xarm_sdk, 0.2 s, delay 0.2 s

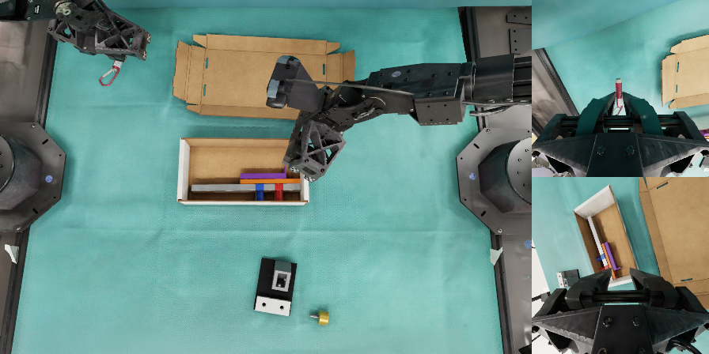R 38 -47 77, -12 46 -88, 92 -30 -27, 39. L 229 271 65, 19 -3 -98, -22 -98 -1, 13. Camera -130 9 684, 20 -2 -98, 1 -100 2
right.set_servo_cartesian([37.8, -46.5, 76.8, -162.7, -22.6, 65.3])
right.set_gripper_position(442)
left.set_servo_cartesian([228.6, 271.1, 64.7, -179.4, -10.8, -12.6])
left.set_gripper_position(142)

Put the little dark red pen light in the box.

right.set_servo_cartesian([96.3, -141.3, 80.9, -150.8, -37.5, 25.5])
right.set_gripper_position(440)
left.set_servo_cartesian([173.4, 181.1, 83.7, -174.9, -11.6, -42.7])
left.set_gripper_position(0)
